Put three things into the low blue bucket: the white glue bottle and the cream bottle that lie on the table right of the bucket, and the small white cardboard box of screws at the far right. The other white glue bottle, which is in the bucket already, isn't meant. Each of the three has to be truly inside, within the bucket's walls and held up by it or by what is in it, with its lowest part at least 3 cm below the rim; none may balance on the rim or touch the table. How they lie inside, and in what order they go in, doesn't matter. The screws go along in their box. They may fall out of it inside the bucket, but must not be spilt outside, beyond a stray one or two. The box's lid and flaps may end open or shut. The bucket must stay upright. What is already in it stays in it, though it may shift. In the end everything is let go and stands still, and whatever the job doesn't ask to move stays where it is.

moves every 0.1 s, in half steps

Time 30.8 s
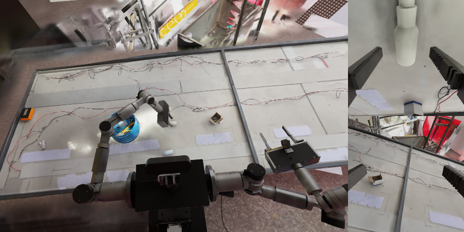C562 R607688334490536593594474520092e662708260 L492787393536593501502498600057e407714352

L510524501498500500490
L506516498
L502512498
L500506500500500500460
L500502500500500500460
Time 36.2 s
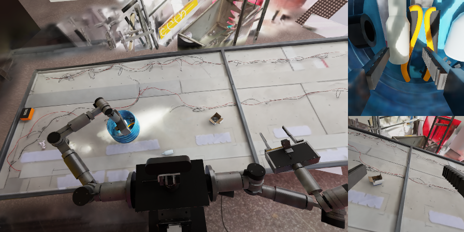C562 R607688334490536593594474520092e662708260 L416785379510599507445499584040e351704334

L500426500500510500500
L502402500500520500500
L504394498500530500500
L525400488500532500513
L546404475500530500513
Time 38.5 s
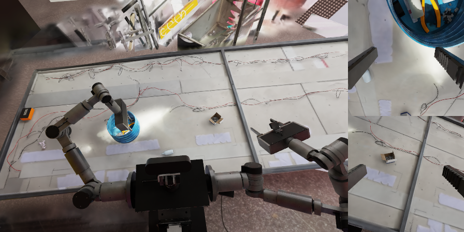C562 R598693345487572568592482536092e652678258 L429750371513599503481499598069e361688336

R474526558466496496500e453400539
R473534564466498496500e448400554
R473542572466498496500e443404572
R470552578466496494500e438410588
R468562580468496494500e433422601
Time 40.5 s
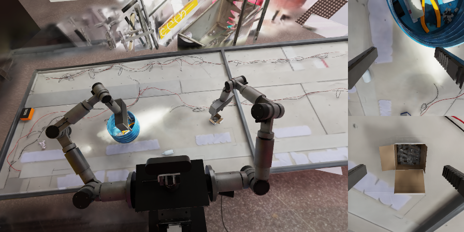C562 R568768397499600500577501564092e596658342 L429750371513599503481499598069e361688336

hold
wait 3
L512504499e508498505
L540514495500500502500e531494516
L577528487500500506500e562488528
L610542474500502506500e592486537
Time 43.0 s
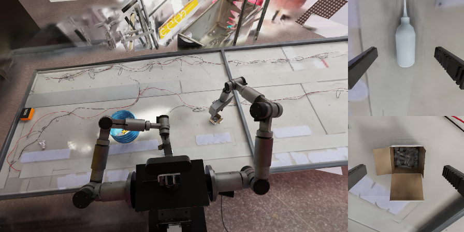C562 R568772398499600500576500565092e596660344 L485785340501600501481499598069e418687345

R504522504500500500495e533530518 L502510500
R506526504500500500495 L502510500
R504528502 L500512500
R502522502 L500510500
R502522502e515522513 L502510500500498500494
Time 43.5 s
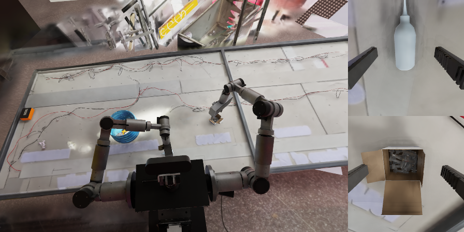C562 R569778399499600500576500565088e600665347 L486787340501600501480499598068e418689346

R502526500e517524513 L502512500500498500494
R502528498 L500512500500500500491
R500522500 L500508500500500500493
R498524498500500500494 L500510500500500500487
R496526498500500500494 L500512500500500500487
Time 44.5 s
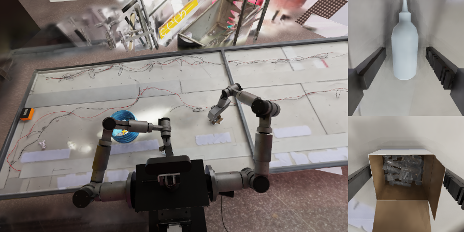C562 R569789399499600500576501565074e602672352 L486793340500600501479499598047e420691346

R500502500500500500494 L500502500500500500494
R500500500500500500487 L500500500498500500487
R500500498500500500487 L500500498498500500487
R500500500500500500487 L500500498500500500487
R500500500500500498487 L500500500500500500487
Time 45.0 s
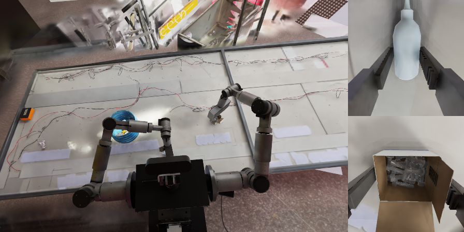C562 R569789399499600500576501565060e602672352 L487793339501600500480500598028e420692346

R500500500500500498487 L500500500500500500487
R500500500500500500494 L500500500500500500487
R500500500500500500494 L500500500500500500494
R500500500500500500494 L500500500500500500494
R488472495500496500504 L490468505500498500494
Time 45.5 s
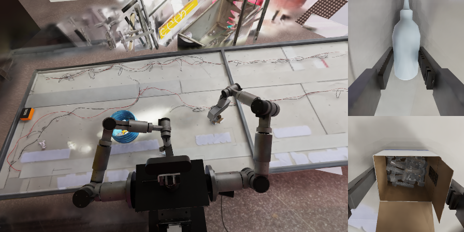C562 R569789398500600500576500565060e601671351 L486792339501600500479500598026e419691346

R477444490500492500500 L479438513500494500504
R447434480502486500500 L454430531500490500500
R424436469500482500500 L431432543500488500500
R449462478500488500500 L456460529500492500500
R486490495 L489490507
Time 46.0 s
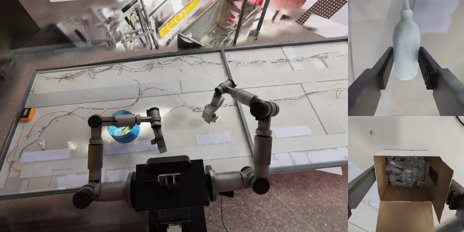C562 R556776394499600500569500573060e596664347 L475778347500600501472499596026e407684346

Re508506503
Re508506503
hold
hold
hold
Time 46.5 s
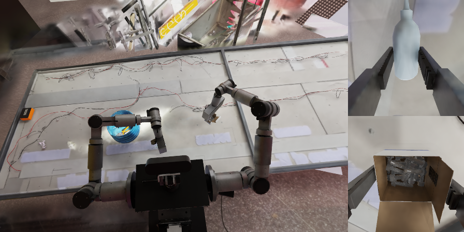C562 R557776394500600500569500573060e597664347 L475778347500600500472500596026e406684346

hold
L477482514502496500500
L456464527502492498500
L439450538500488498500
L431446541500486500500
L431442545500486500500
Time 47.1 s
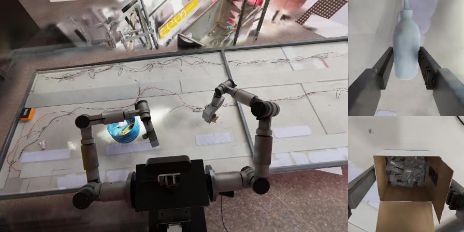C562 R557776394500600500568500573060e597664347 L462768354500600501464499593026e393680344

L431442543500488500500
L429444543500488500500
L429444543502486500500
L431442543502486500500
L431442543500488500500
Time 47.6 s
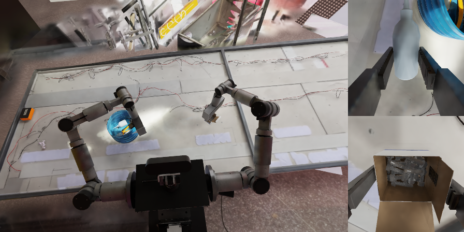C562 R557776394500600500568500573060e597664347 L443753366500600501454499589026e379676339

L429444543500488500500
L429444543500486500500
L435448539500488500500
L441454534500490500500
L467474520500494500500
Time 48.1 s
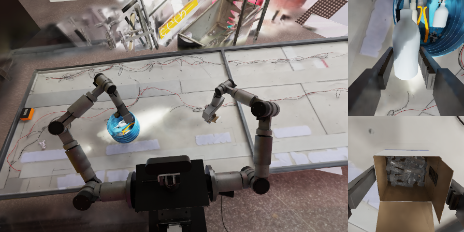C562 R557776394500600500568500573060e597664347 L427739376500600501445499583026e372675335

L492492505
hold
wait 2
L482548521500498498500e483526509
L444660556e452584523
L414744558e434624523
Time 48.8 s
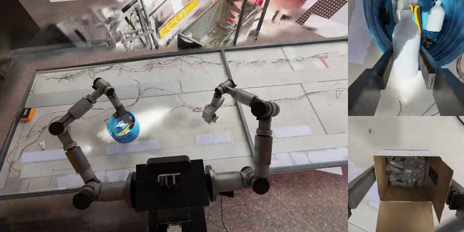C562 R557776394500600500568500573060e597664347 L418761384501600502444499583026e366682337

L426704523498502502500e447604512
L468594502e478548504
L496518500
hold
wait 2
R484500501500494500500e490502503
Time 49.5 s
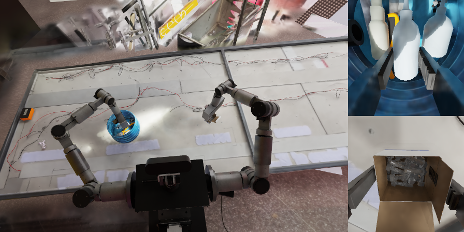C562 R556776394500600500568500573060e594665348 L411780385500600500445499583026e360695338

R440500500502472498500e457508511
R382502492502446494500e418516518
R332508472502426494500e384528520
R299516446502414496500e365538512
R294524415498414498500e362546500
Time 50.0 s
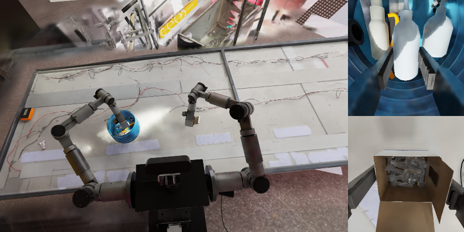C562 R517778386502600503515497599060e571671351 L411780385500600500445499583026e360695338

R303526392496418500500e366550488
R326524379494426502500e381548478
R369518390494442502500e410540476
R423512428496466502500e447524482
R472506474498488502500e480508493
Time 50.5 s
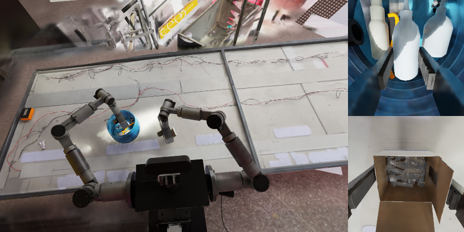C562 R483782362500600499464501593060e547681347 L411780385500600500445499583026e360695338

R496502496
hold
hold
hold
R500510500 L498512500
R500520500502498500500 L500524500
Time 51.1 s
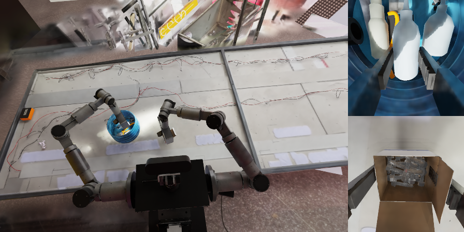C562 R483784362499600499464500593060e546681347 L411781385500600501445499584026e360695338

R500516500 L500518500
R500516500 L500518500
R498520500 L500526500
R498514500 L498520500
R500510500 L498510500
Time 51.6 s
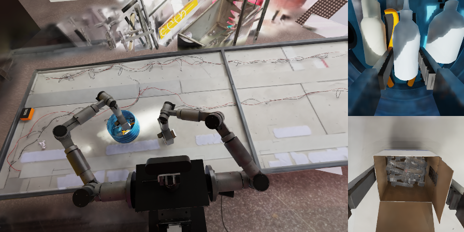C562 R483788361499600499462500593060e546683347 L412786385500600501445500584026e360698339

R500510500 L500508500
R500506500500500498523 L500506500500498500515
R500502500500500498523 L500502500500498500515
R500500500500500500514e506506506 L500500500500500500508
Re508506507
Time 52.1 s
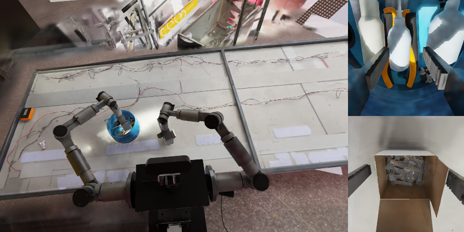C562 R482789362500600500463500593082e545684348 L412787385500600501445499583040e360698339

hold
hold
hold
R500462500 L500464500
R500426500 L500430500500504498500
R502406502 L504408500502508496500
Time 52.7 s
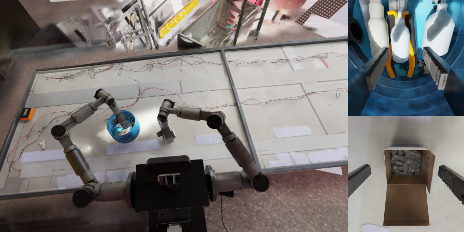C562 R483779362500600500463500593082e548680346 L412778385501600501447500585040e360694338

R504396500 L508396499502508494500
R532410500 L533404490502510494511
R558420498 L555412482502510494511
R576430499 L572426475502510494519
R584436498 L580436472504510494515
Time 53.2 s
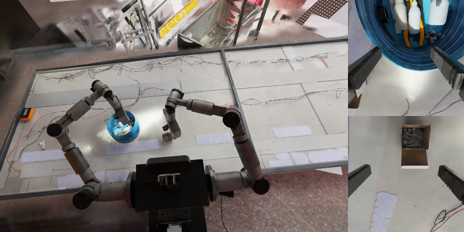C562 R496757361500600500463500593082e561665343 L424755381507600503454500589062e365683336

R588438498500500500505 L584440470504512494520
R588438498500500502505 L584440470502512494514
R582442498 L578444473502510496518
R582442498 L574446475504508496513
R546468499 L541470485502504496505
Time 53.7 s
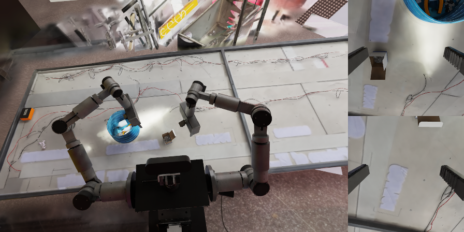C562 R517742360499600500463500593086e581655339 L444741374512599505462499592091e375675337

R512490503 L510492495
hold
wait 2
L522516500e520502507
L575556491502500504500e558510526
L632602471e603524539
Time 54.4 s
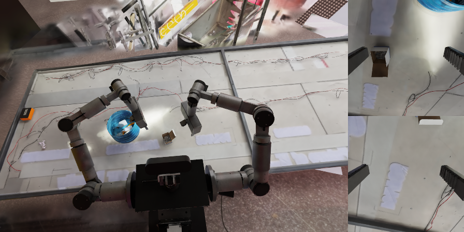C562 R518742360499600500463500593086e583654338 L456748373511599506461499592091e383676339

L656624447e620534539
L645618430498504498500e614538530
L596580443e575528515
L538532475e532512504
L506506494
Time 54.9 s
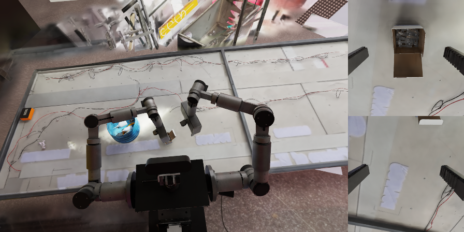C562 R518742360499600500463500593086e583654338 L481768361512599505463500593091e404682345

hold
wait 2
L498512500
L496524502
L494528502
L496520500
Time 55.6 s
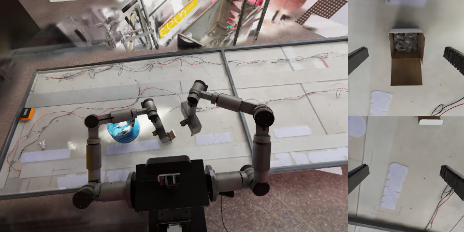C562 R518742360499600500463500593086e583654338 L480773361511599505463499593091e403684346

L498520500
L498526502
L500528502
L500522500
L500522500
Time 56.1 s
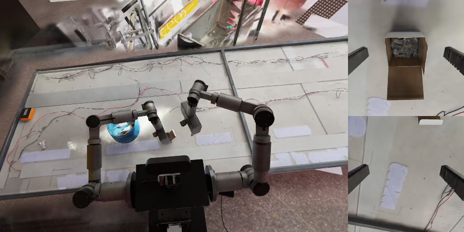C562 R518742360499600500463500593086e583654338 L480779362511599505463499593091e403687347

L502526502
L504528500
L504522500
L502522500500500500494
L504526500500500500494
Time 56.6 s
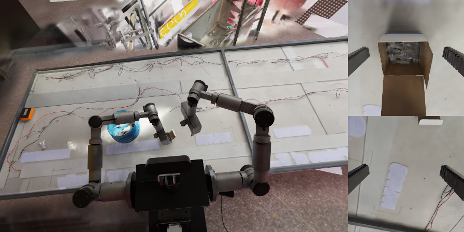C562 R518742360499600500463500593086e583654338 L480784362512599505462499593089e404690348

L504528500500500500487
L504520500500500500488
L502514500500500500493
L500510500
L500504500500500500487
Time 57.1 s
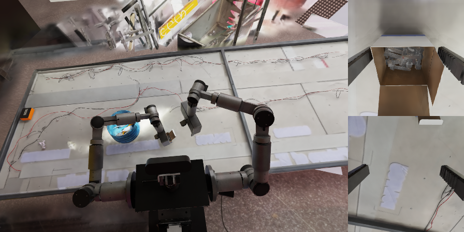C562 R518742360499600500463500593086e583654338 L481789362512599505462499593073e405693349

L500502500500500500494
L500502500500500500487
L500500500500500500487
L500500500500500500487
L500500500500500500487
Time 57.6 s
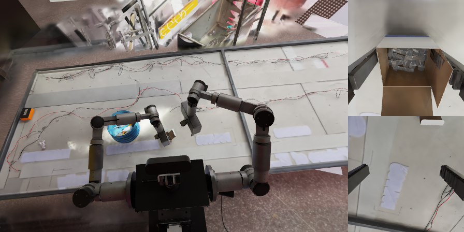C562 R518742360499600500463500593086e583654338 L481790362512599505463499593059e405693349

L500500500500500500487
L500500500500500500494
L500500500500500500494
L500466500500498500494
L500430500500496500504
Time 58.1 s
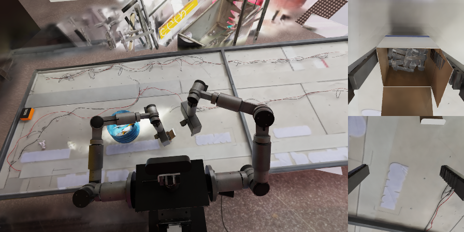C562 R518742360499600500463500593086e583654338 L481785362511599505462499593059e403691348

L471420510500494500500
L444418520500492500500
L428426529500490500500
L422436529500492500500
L418436530500492500500
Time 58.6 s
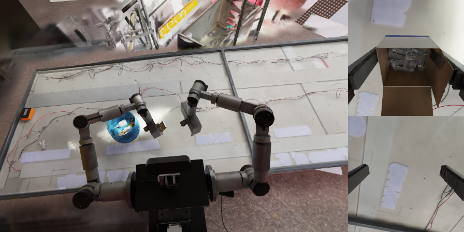C562 R518742360499600500463500593086e583654338 L465766368511599506456499590060e390682344

L420440530500492498500
L418438530500490498500
L418438530500490500500
L418438530500492500500
L416440530500490500500
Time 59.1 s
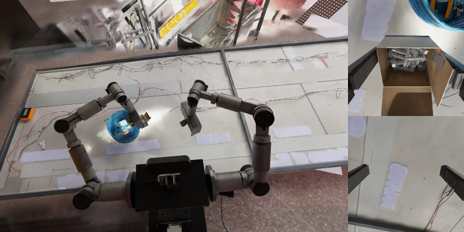C562 R518742360499600500463500593086e583654338 L442750376510599507449499586060e374678338

L422444529500490500500
L428446525500492500500
L461470513
L492492503
hold
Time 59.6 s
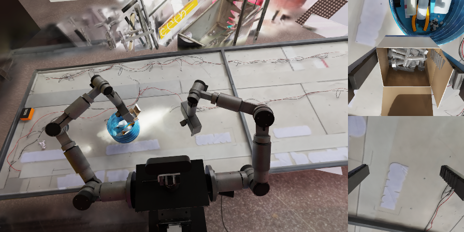C562 R518742360499600500463500593086e583654338 L430741380510599507444500583060e366678334

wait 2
L473536518502500498500e476524500
L410624548e430574497
L360694548e403608487
L382668520e421592480
L450572502e469540490
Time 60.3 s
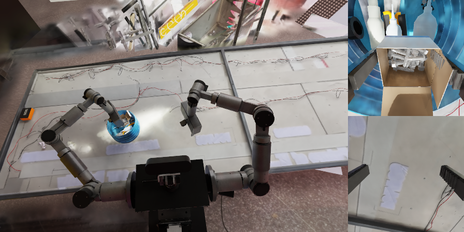C562 R518742360499600500463500593086e583654338 L408773387510599507444499583060e352694332

L492512499
hold
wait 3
L500512500
L498524500498500502500
L500520500
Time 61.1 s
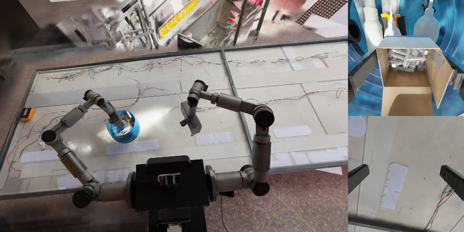C562 R518742360499600500463500593086e583654338 L408777387510599507445500583060e351695332

L500520500
L500526500
L498518500
L498510500
L500508500
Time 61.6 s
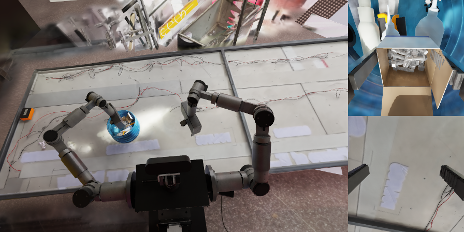C562 R518742360499600500463500593086e583654338 L408781387510599507445500583060e351697333

L500506500500502500518
L500502500500502500518
L500502500500500500511
hold
hold
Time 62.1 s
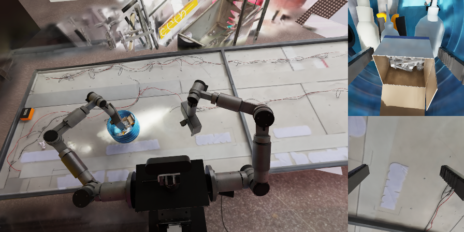C562 R518742360499600500463500593086e583654338 L408781387510599507445500584077e351697332

hold
L498472498
L494444496
L492424497
L490414495
L487414485500500500506
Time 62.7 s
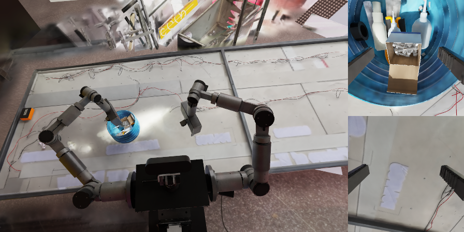C562 R518742360499600500463500593086e583654338 L406765386510599507445500584079e351691330

L484416477500500500506
L480428469500500500512
L476438464502500500509
L485466479
L498490496
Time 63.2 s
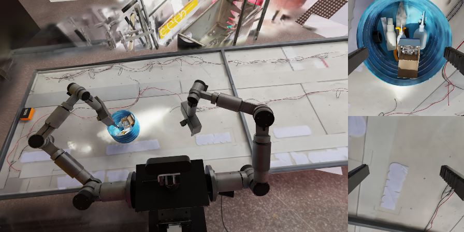C562 R518742360499600500463500593086e583654338 L401750379510599507445499584091e347685324

hold
hold
hold
hold
hold
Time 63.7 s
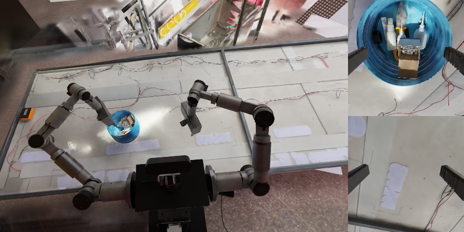C562 R518742360499600500463500593086e583654338 L401750379510599507445499584091e347685324

hold
hold
hold
hold
hold
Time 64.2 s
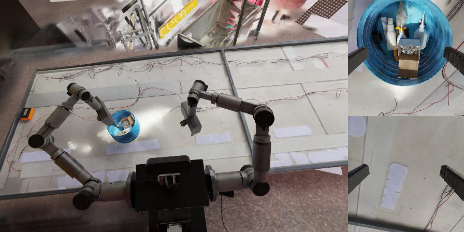C562 R518742360499600500463500593086e583654338 L401750379510599507445499583091e347685324

hold
hold
hold
hold
hold
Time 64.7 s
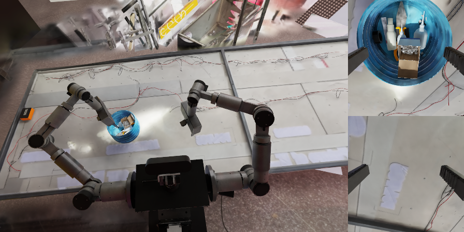C562 R518742360499600500463500593086e583654338 L401750379510599507445499583091e347685324

done
